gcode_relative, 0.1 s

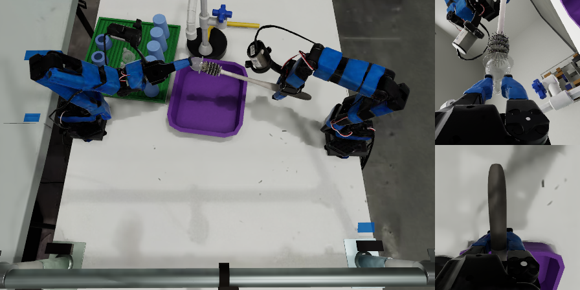R 68 -148 92, 10 21 -97, -99 10 -8, 10. L 99 75 158, 35 -93 12, 64 14 -75, 8. Camera -276 -11 672, 33 0 -94, 6 -100 2

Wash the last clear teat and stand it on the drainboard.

T1 G91 G1 X-0.7 Y-7.4 Z-1.6 A-0.3 B-0.2 C-0.1 S0.0
T2 G91 G1 X-1.3 Y0.2 Z-1.5 A0.0 B0.0 C0.0 S0.0
